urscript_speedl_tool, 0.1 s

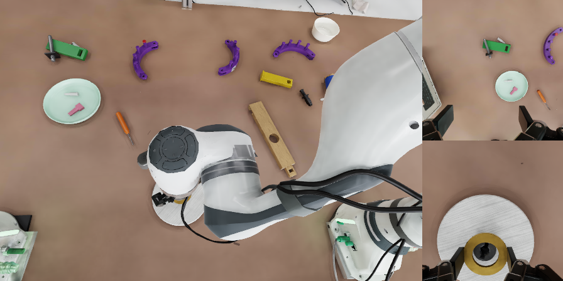R -21 638 104, 0 100 1, 84 -1 54, 61. L -506 231 559, 0 100 -7, 100 0 -4, 88. Camera 706, 10 92 39, 99 -10 0

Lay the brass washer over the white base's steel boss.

speedl(in_tool([-0.001, 0.002, 0.008, 0.00, 0.00, 0.00]), a=5) # right
rq_move(194) # right
speedl(in_tool([0.000, 0.000, 0.000, 0.00, 0.00, 0.00]), a=5) # left
rq_move(0) # left
